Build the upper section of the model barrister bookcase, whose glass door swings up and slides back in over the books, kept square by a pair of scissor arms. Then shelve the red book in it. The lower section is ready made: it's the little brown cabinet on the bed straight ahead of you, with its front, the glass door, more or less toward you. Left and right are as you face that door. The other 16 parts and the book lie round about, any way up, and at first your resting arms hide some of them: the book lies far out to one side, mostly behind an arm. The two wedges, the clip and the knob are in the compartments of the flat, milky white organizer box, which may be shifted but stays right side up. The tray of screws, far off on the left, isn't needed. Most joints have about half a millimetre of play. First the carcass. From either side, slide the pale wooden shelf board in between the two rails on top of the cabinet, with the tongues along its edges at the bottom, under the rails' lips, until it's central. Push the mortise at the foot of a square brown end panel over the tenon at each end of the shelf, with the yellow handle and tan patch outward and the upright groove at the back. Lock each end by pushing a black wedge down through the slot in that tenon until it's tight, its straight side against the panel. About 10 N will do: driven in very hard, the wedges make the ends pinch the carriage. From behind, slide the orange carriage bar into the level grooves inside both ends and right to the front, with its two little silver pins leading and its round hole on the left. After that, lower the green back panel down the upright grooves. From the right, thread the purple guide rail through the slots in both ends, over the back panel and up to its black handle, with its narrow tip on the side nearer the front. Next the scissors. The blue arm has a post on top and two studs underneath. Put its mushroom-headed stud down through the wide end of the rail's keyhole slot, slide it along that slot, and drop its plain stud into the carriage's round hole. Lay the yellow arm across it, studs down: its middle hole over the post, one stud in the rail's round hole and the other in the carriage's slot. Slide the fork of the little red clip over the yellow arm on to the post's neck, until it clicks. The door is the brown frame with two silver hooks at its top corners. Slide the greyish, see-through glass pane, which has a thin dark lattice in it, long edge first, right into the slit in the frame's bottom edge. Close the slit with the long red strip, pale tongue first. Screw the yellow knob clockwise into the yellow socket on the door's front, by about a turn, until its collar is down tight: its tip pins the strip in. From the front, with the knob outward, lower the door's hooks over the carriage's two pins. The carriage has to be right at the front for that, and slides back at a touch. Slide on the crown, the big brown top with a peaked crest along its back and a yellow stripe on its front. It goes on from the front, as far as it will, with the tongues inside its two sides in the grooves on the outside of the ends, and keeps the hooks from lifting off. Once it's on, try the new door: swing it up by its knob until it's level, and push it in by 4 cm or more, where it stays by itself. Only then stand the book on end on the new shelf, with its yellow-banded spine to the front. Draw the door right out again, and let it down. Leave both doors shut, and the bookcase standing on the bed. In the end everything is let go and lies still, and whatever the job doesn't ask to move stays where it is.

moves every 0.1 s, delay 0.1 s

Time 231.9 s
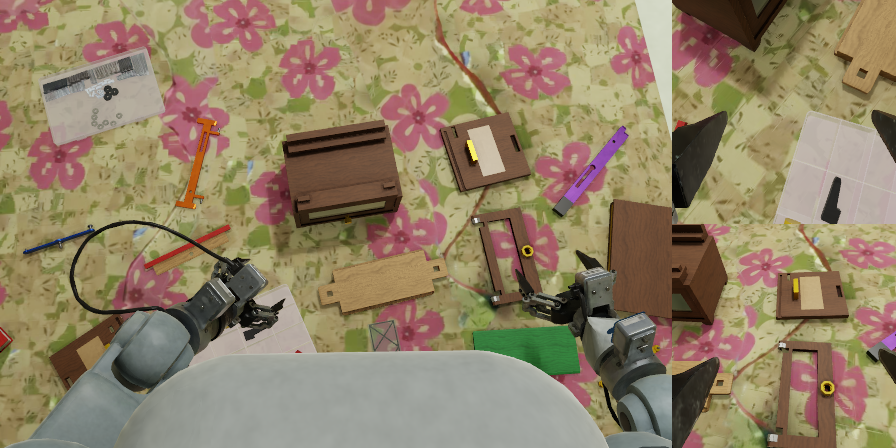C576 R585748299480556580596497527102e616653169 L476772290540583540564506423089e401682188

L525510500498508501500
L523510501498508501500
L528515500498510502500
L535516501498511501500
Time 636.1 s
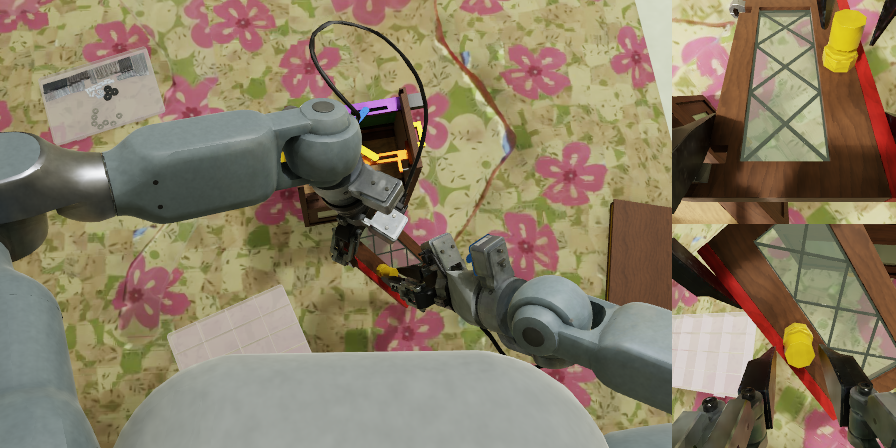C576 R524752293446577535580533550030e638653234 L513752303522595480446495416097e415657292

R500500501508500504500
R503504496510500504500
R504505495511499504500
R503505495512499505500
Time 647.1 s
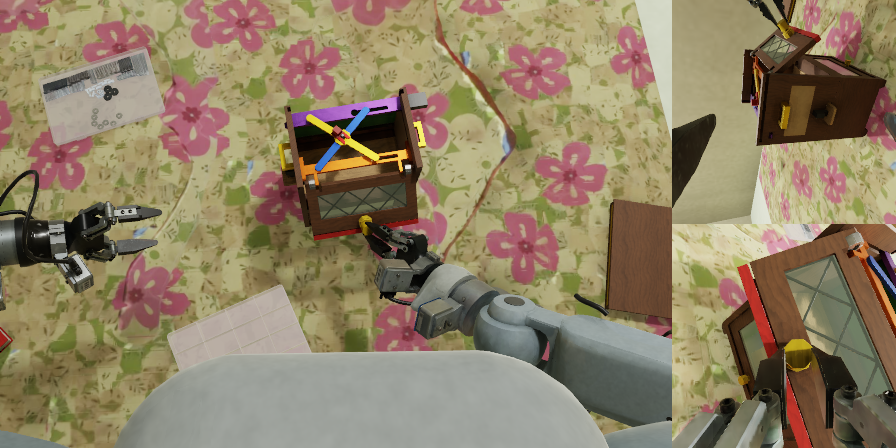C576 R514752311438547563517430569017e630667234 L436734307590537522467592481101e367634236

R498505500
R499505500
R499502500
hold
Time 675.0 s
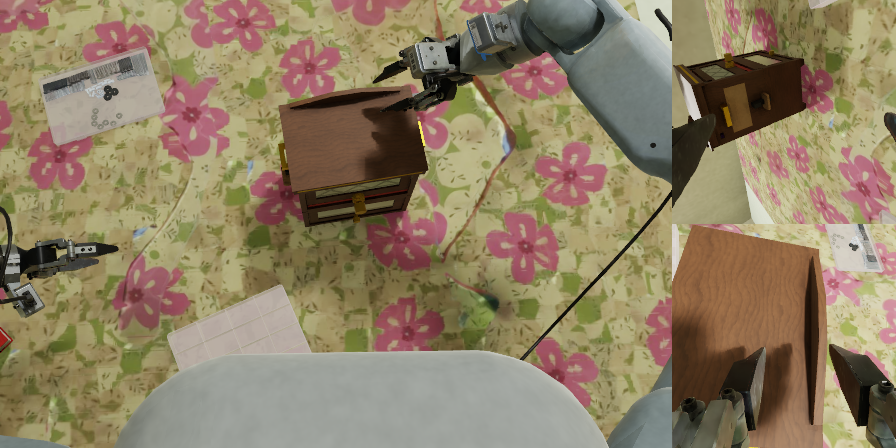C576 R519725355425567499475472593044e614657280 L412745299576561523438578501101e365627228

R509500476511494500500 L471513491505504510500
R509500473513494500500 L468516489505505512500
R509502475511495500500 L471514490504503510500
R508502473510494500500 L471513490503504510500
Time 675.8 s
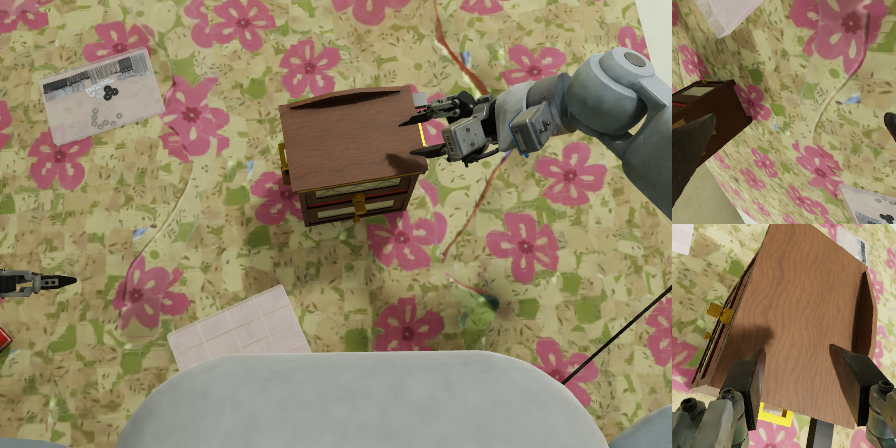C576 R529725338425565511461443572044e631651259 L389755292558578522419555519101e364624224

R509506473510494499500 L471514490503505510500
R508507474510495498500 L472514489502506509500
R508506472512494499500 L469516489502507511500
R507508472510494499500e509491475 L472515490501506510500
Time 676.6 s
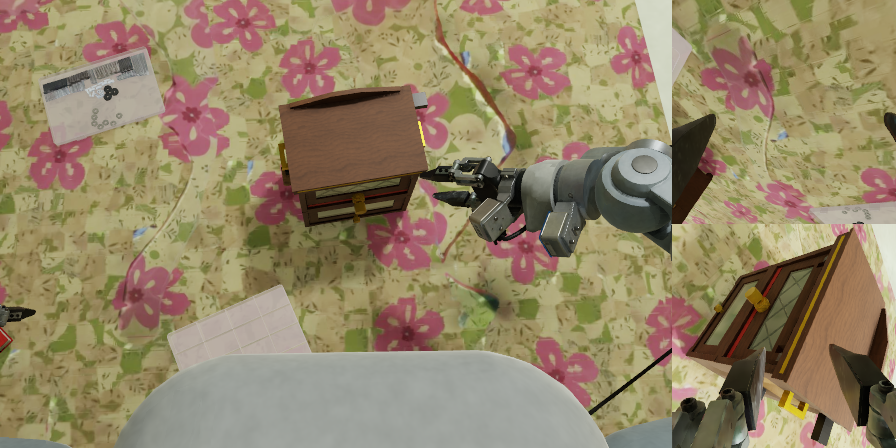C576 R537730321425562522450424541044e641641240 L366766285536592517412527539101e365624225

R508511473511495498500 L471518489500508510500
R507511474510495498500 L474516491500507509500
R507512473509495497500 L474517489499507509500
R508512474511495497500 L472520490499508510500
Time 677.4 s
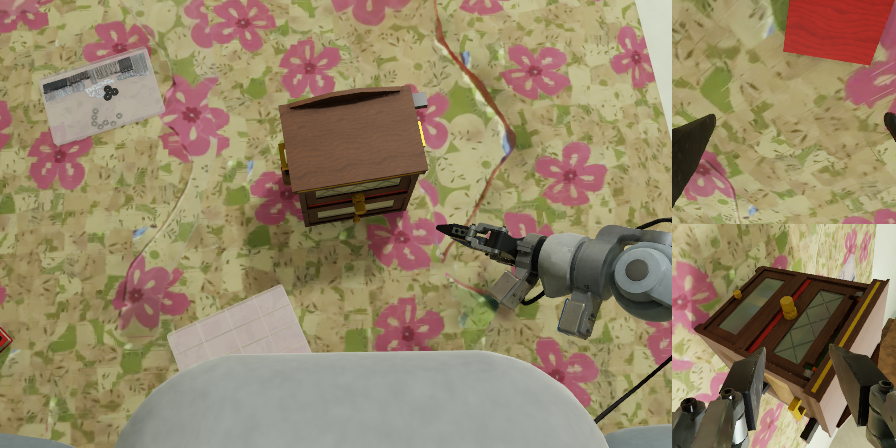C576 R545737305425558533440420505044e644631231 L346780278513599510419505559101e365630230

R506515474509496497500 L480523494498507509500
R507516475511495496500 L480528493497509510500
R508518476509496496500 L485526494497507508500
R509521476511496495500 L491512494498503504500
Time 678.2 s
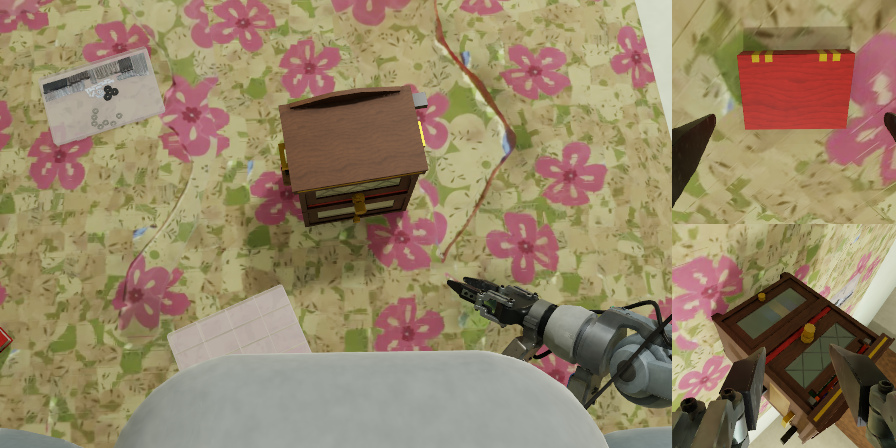C576 R550750289427553543433432472044e644633229 L337792275499600505428496569101e368640234

R504522483508497495500 L499500498
R504516489505498497500 L499500498
R501514495504499497500 L499500498
R499513498505499497500 L500500498
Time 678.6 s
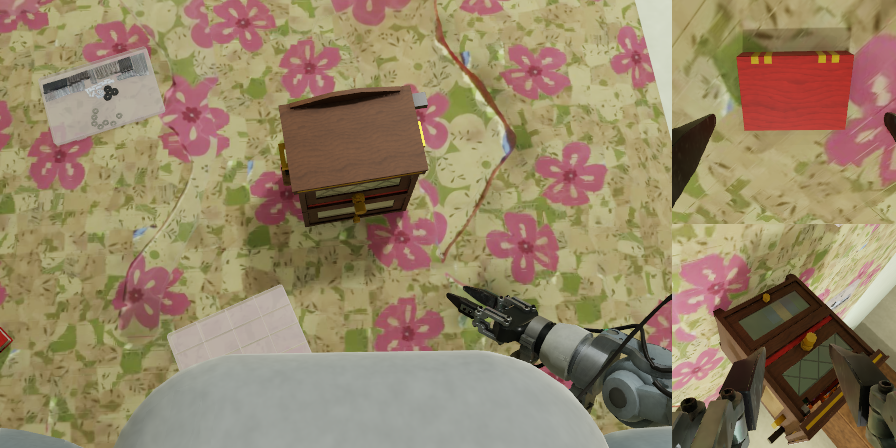C576 R551756286428551547431439461044e643638229 L337792275499600505428496569101e368640234

R498512497504499497500e497514493
R500511497503499497500e497511492
R501509500503500498500
R500509500503500498500
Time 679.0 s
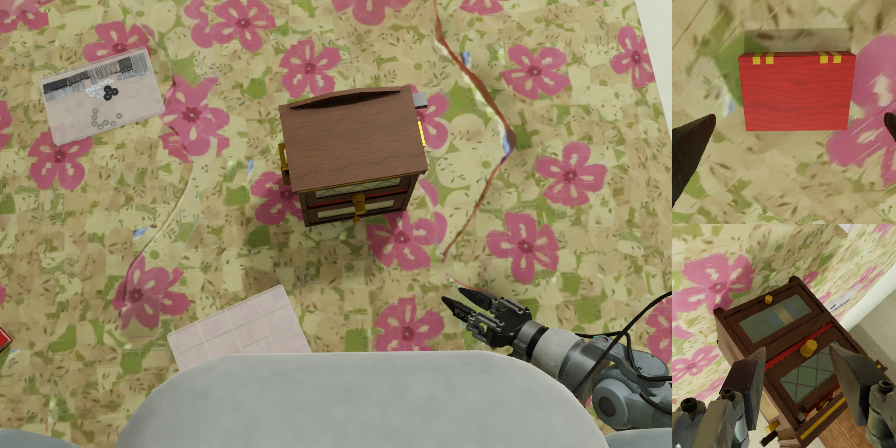C576 R550759285429550548430444456044e642643227 L338792275499600505428496569101e368640234

R500509499503499497500
R500508499503499498500
R501506498
R501504497
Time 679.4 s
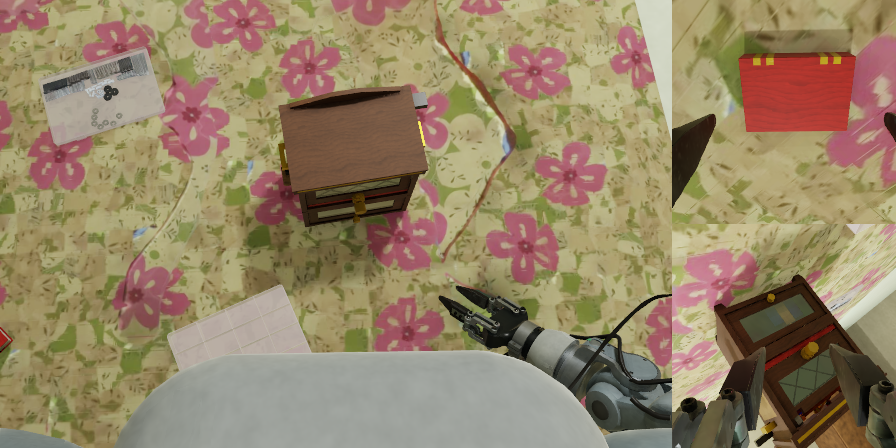C576 R549762286429550550430447452044e641646227 L337792275499600504428496569101e367639234

R501503498
R501502498
R501502498
R501501498
R501501498
R501501498
R501501498
R501501498
R501501498
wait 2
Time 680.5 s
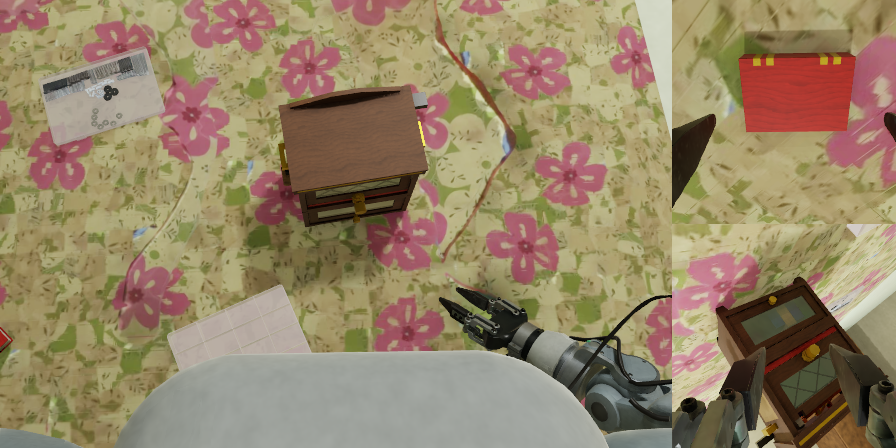C576 R549762285429550550429447453044e641646227 L337792275499600504428496569101e368640234

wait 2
L500509500
L499516500
L501515500
L499512500
L498511501
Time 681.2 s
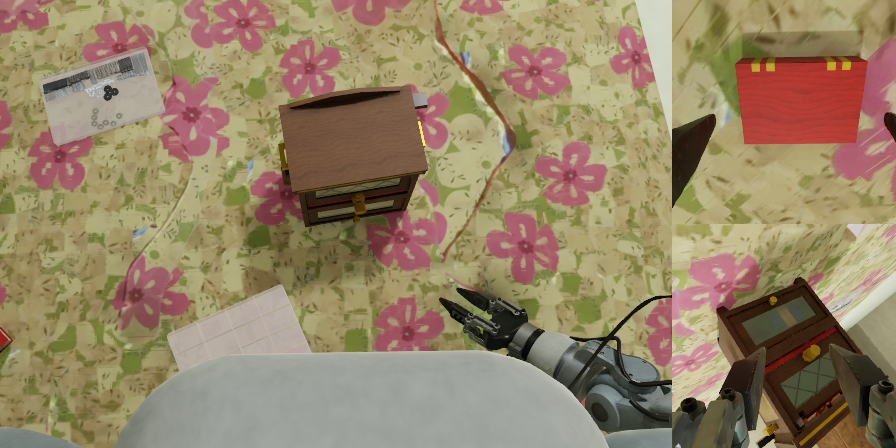C576 R550762285429550550429447453044e641646227 L337796274499600504428496569101e369644236

L500510501
L500508501
L500507500
L501507501
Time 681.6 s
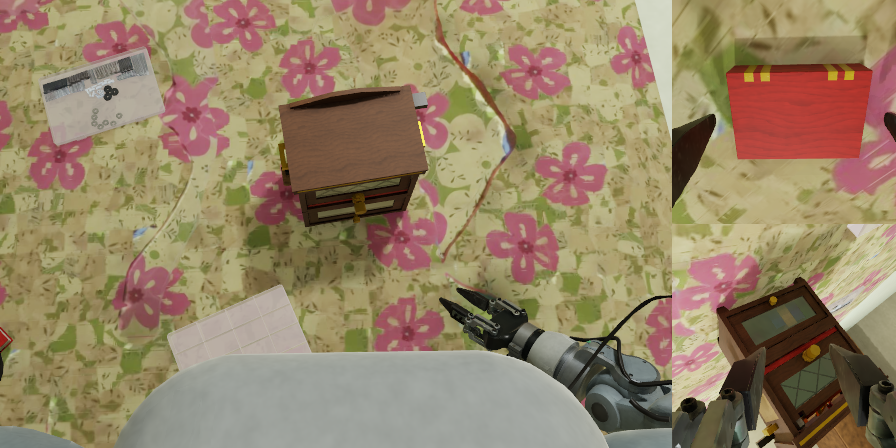C576 R550762285429550550429447453044e641646227 L337800274499600504428496569101e370647237

L500507501
L500507501
L501504501
L501502501
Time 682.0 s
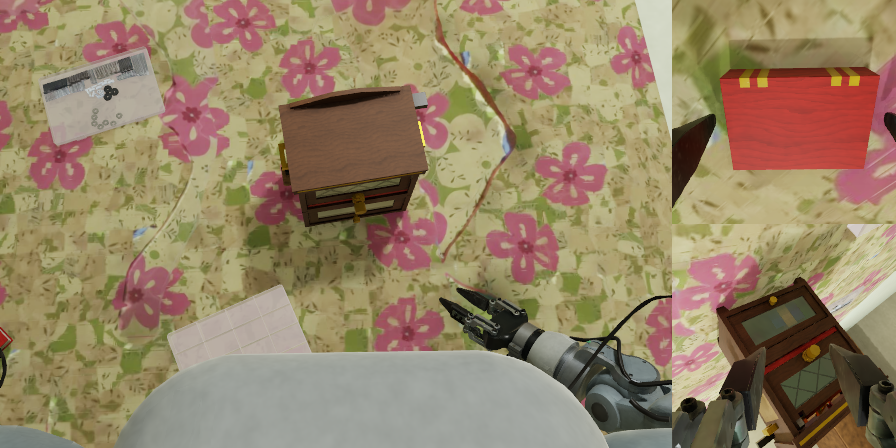C576 R550762285429550550429447453044e641646227 L337802274499600504428496569101e371650238

hold
hold
L502501501
L503501501
L502500500
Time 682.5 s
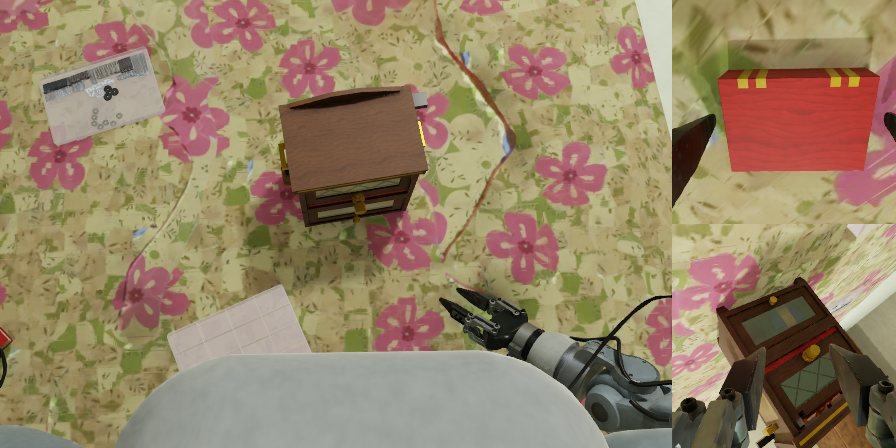C576 R550762285429550550429447453044e641646227 L337803275499600504428496569101e371650239

hold
hold
hold
hold
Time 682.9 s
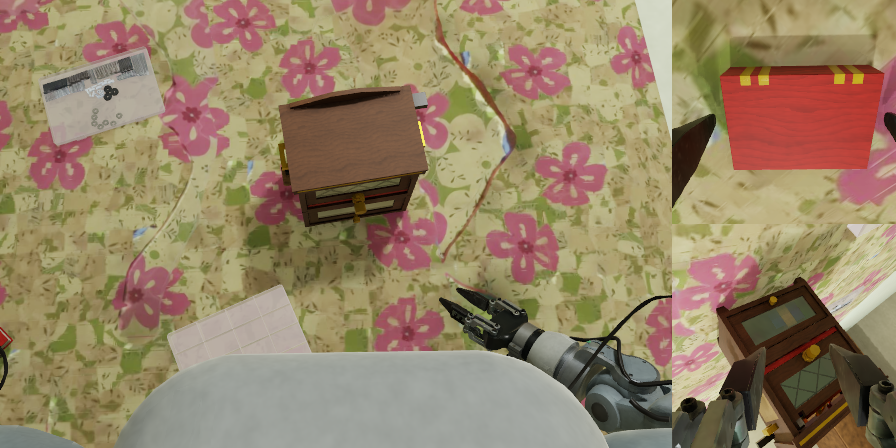C576 R550762285429550550429447453044e641646227 L337803275499600504428496569101e372650239

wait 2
L500500501500500500460
L500500501500500500460
L500500501500500500460
L500500500500500500460
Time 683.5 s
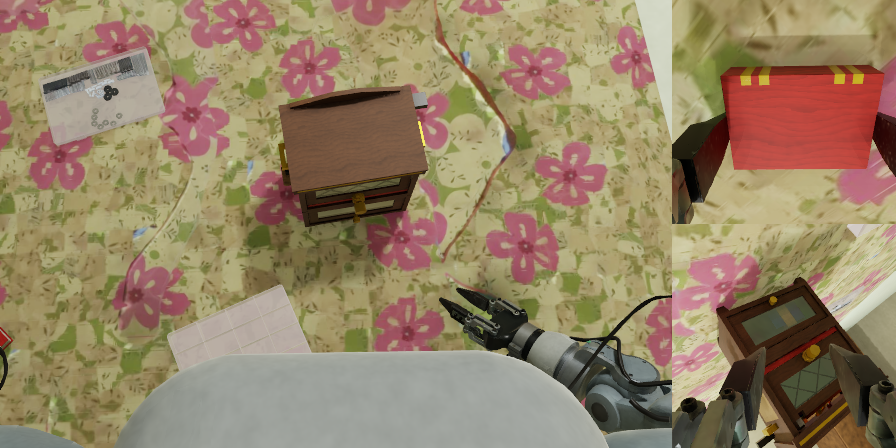C576 R550762285429550550429447453044e641646227 L337803275499600504428496569079e371650239

L500500500500500500460
L500500501500500500460
R491507507 L500489501
R483513514 L500479500
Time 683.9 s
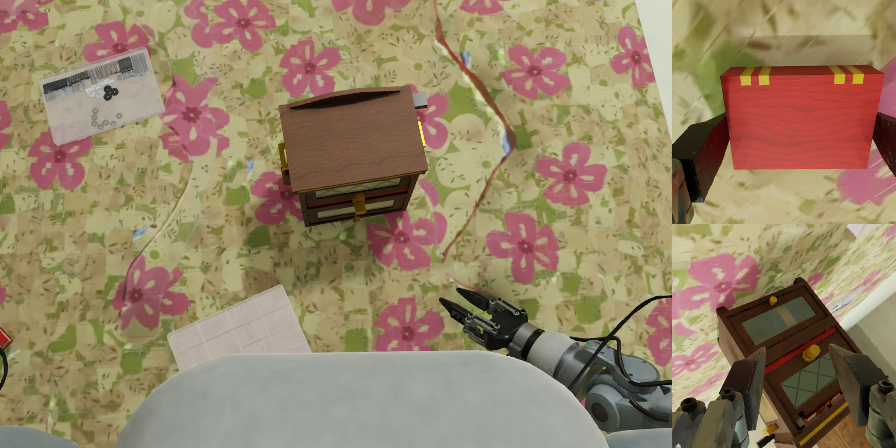C576 R549763285429550550429447453044e640647227 L338802274499600504428497569079e371649238

R487508513 L509472503502497498490
R499502508 L523473506503494496490
R503501503 L522483507502495496490
R502501503 L527489508502495496490
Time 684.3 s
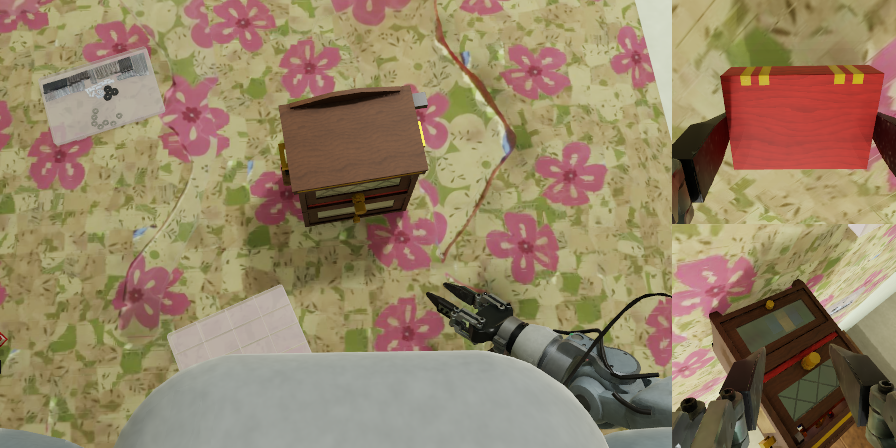C576 R545765288429550550430447453044e639652227 L340792274501600506424497565079e367639233

R502501503e499502493 L533489508503493496490
R502501503e499502492 L538487509504493495490
L526492507502496496490
L526494506501496496490
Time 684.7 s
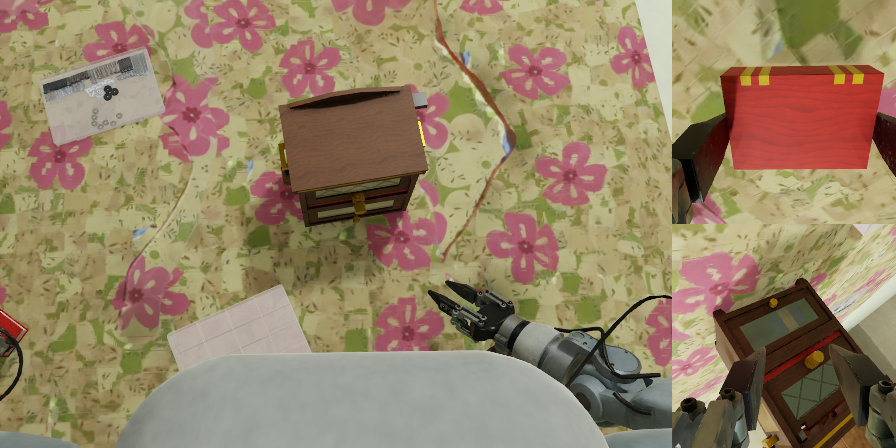C576 R546766289430550550429448453044e639652226 L352788276506599509418499557079e366634230

L531492507502493496490
L538491509503492495490
L526494505502496496490
L525495503501496496490
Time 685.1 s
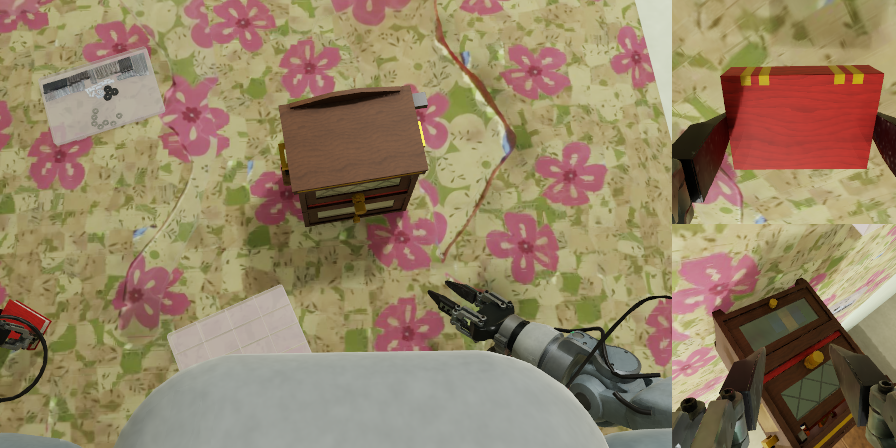C576 R545766289429550550429448453044e639652226 L363786278510599512413503549079e365631228

L530494505502493496490
Re499501493 L538493507502493495490
Re499502493 L527495503501496496490
L525496504501496496490
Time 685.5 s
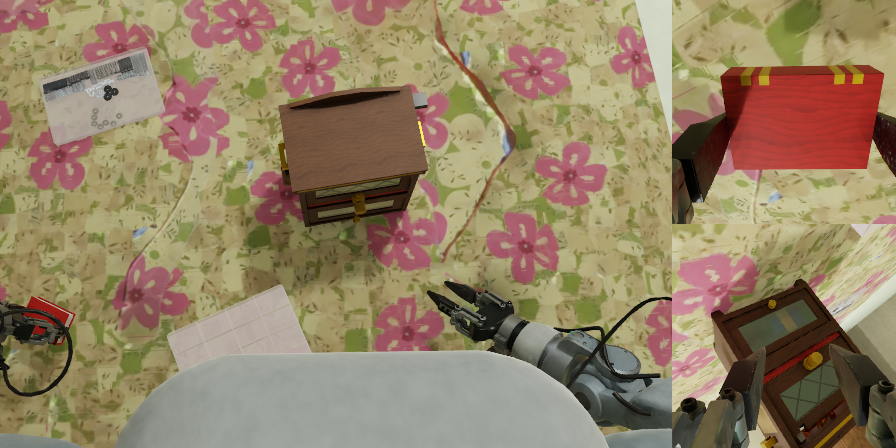C576 R545766289429550550429448452044e638652225 L374784280515598516409507542079e365630227

L529495505501493496490
L538494506501493495490
L526495504501496496490
L525496503501496496490
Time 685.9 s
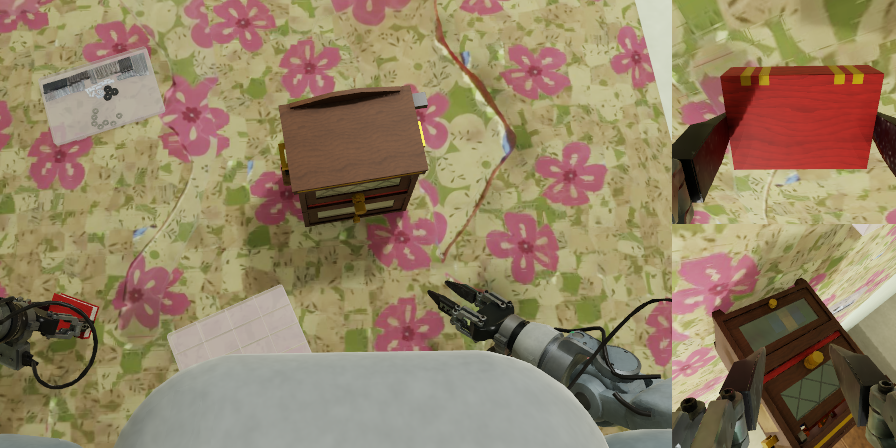C576 R545766289429550550429448453044e638652224 L385782282519596518407512534079e365630227

L529495505501493495490
L539494506501493494490
L526497505501496496490
Re499501493 L528497504501496495490
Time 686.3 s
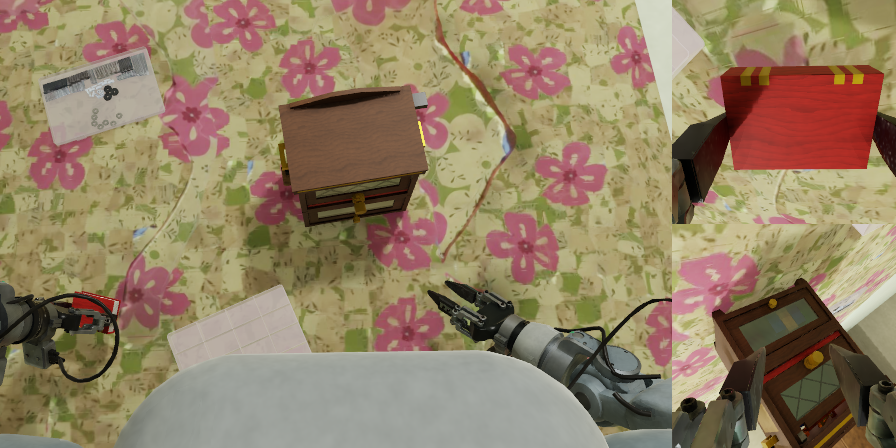C576 R545766289429550550429448453044e638653224 L396780283523595521405517525079e365630227

Re499502492 L532496505501494495490
L540495506501493494490e501509497
L528497504500496495490e501508497
L526497503500496495490
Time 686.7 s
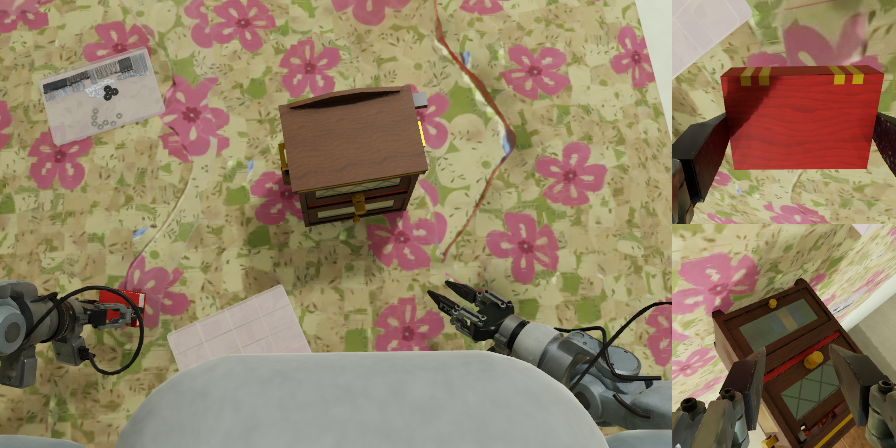C576 R545766289429550550429448453044e638653222 L407779285527593524404524517080e365632227

L531496505500494495490
L541495506501493493490
L528496504501496495490
L526497503500496496490
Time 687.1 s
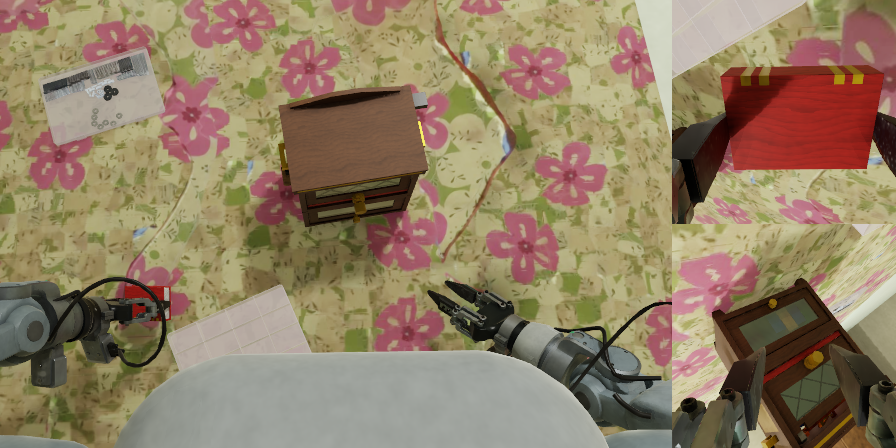C576 R545766289429550550429448453044e638653222 L419778286532591527405531509080e366635227

L531497506499494495490
L542496506500494493490
Re499501494 L526497504500496495490
Re499501493 L526497502500496495490
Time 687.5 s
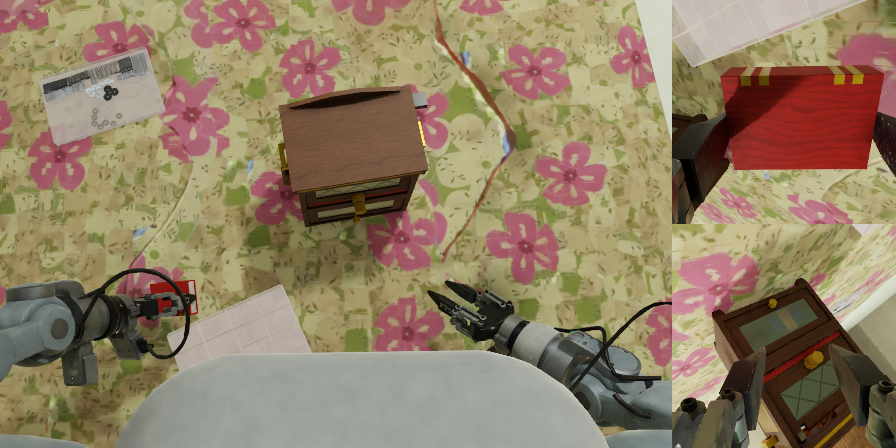C576 R545766289429550550429448453044e638653222 L430778288536589529407537501080e367638229

L531496506500494494490
L541495505499494493490
L526497504500497496490
L526497504500497495490e504513498
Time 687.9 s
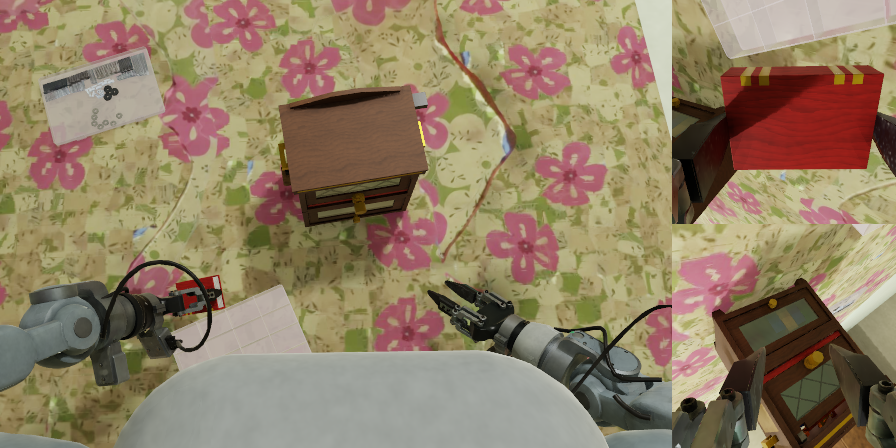C576 R545766289429550550429448453044e638653220 L442777289540586532410544494080e368643230

L531497505499494494490e505517497
L539496505499493492490
L526496503500496495490
L525497503499496495490
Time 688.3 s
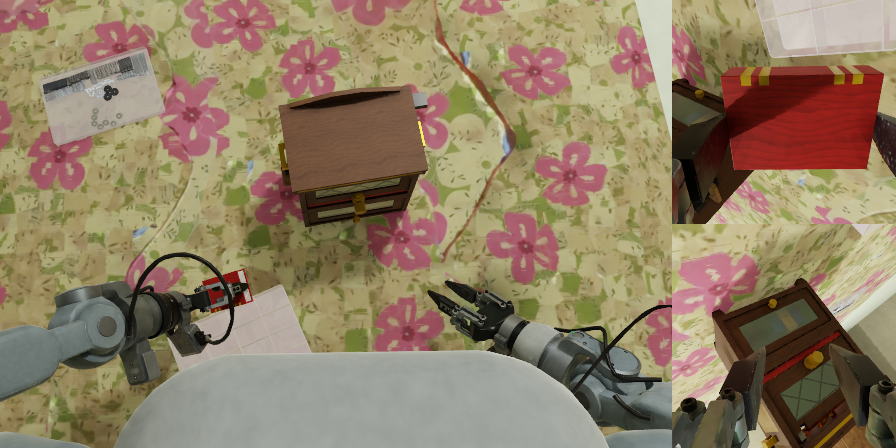C576 R545766289429550550429448453044e638653220 L454776290545583534415551487080e370649230

L531497505499495494490
L539496506499495493490
Re499501494 L525497504499496495490
Re499501494 L525496504499496495490
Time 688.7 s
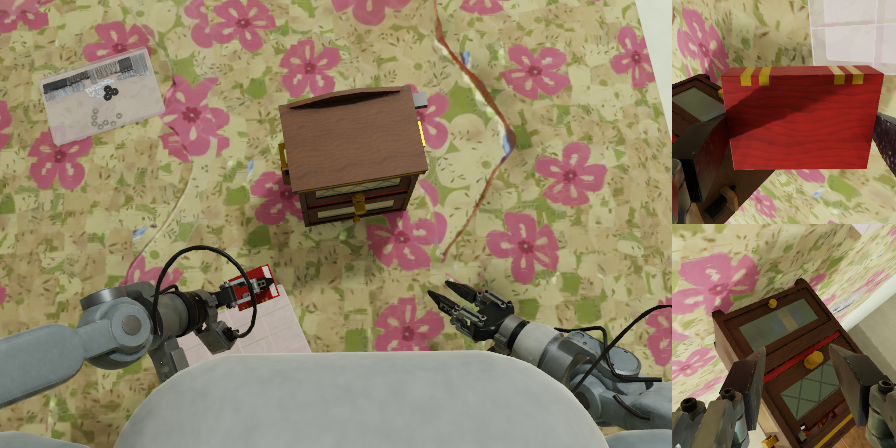C576 R545766289429550550429448453044e638654220 L465776292549580536421557480080e373655231

L531497505498495494490
L540496505498494492490
L524498504500496495490
L522499503499497495490e509516496
